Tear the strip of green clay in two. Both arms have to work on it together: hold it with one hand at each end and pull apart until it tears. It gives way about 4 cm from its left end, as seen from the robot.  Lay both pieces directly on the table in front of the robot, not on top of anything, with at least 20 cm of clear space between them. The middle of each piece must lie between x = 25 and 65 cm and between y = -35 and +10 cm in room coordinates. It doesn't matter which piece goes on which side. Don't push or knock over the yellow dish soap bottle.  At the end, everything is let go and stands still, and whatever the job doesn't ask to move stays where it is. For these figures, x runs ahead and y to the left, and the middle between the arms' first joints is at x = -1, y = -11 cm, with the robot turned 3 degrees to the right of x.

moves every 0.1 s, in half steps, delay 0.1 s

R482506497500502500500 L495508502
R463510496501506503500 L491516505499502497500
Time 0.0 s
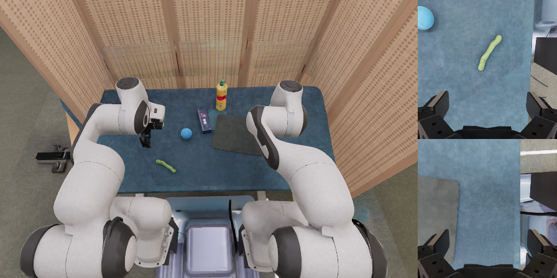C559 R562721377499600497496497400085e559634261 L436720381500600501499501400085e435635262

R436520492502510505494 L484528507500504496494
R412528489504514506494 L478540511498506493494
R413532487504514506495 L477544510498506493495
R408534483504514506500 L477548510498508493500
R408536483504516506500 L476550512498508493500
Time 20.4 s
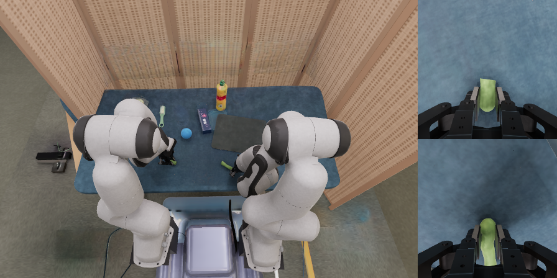C559 R531788374477595520436501423016e563634330 L450790386530595490469500405017e440633330

R497504507 L502502501
R498502506
hold
hold
hold
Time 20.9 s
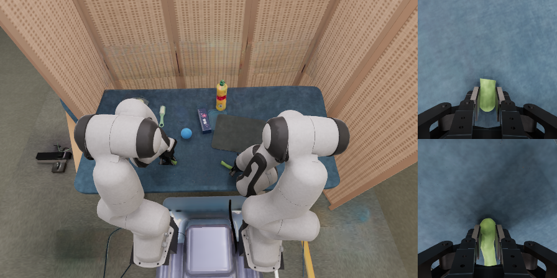C559 R530789375476595520437500423016e564635332 L450790386530595490469500405017e441633331

hold
R501498498500500500522 L498498499500498500521
R501498498500500500522 L498498499500498500521
R501496498500500500531 L498496499500500500530
R501496498500500500522 L498496499500500500521
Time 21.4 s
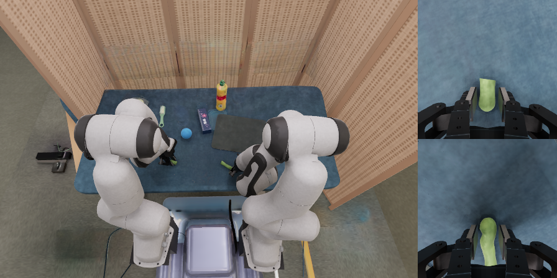C559 R530789375476595520437500423034e564635331 L450790386530595490469500405034e441633331

R503490497500500500517 L496490499500500500517
R504484495500500500508 L494484500500500500508
R513458490500500500521 L486458503500500500521
R520432487498502499517 L479430505500500500516
R532414485505504498531e500458392 L470396505498498499532
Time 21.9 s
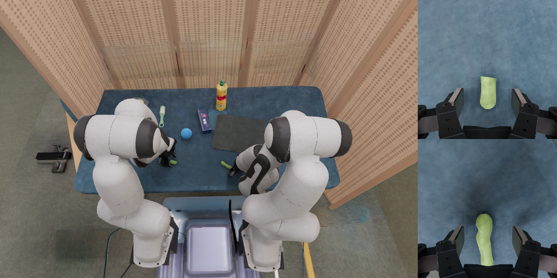C559 R528786374472594519438497421063e565634329 L448788387529595491468501405062e440632328

R546422486507506492522e481462396 L479408498498498499523
R552442488507508488513e470468413 L487430490499496497514
R550462492506508485500e467476431 L493460480496496499505
R538478498504506484500 L494482472494498500500
R525490501503506488500 L493492474493500502500
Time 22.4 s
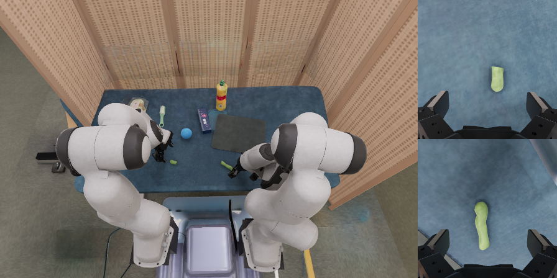C559 R531777372470593522438498422085e567630320 L447777390530595493469503405085e436629319

R519496501502504490500 L492494477493500502500
R516500502501504492500 L492492482
R517500500499504491500 L496492490
R513500501501502492500 L498492495
R510498502 L500494500
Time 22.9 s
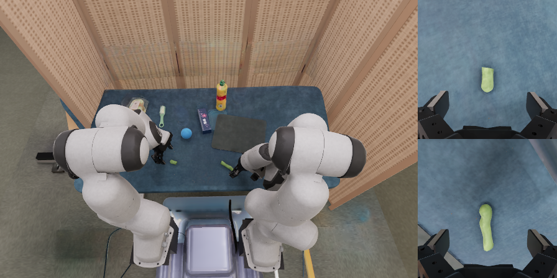C559 R533776372474594523437501422085e565629317 L446777387529595490469500405085e435629317

R506498502 L500498500
hold
hold
R500502496
R498502495
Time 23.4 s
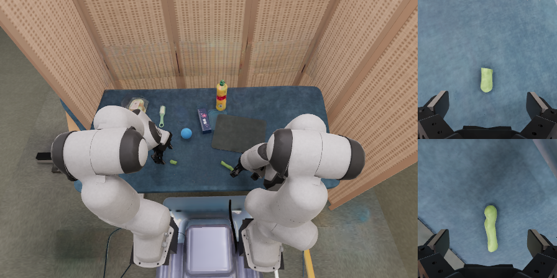C559 R534776372476594524436503423085e564629316 L446776387529595490469500405085e434628316

R498502495
R498502495
R498502495
hold
hold
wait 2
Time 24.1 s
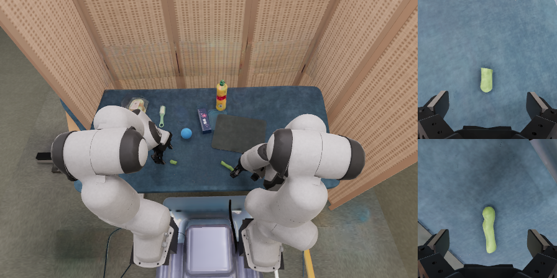C559 R534776372476594523436503423085e564629316 L446777387529595490469499405085e434628316

hold
hold
hold
hold
L500500504
L500500504
L500500504
L500500504
L500500504
L500500504
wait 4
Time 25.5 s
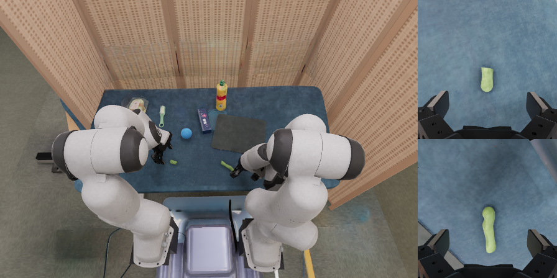C559 R534776372476594523437503423085e564629316 L446776387529595490469500405085e435628317

hold
hold
hold
hold
hold
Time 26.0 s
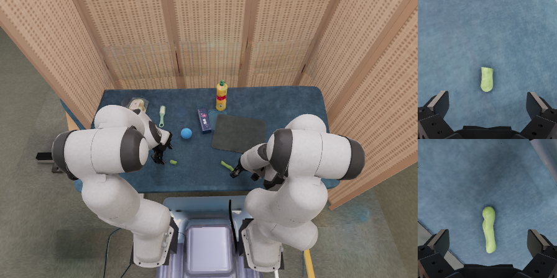C559 R534776372476594523437503423085e564629316 L446777387529595490469499405085e435628317

done
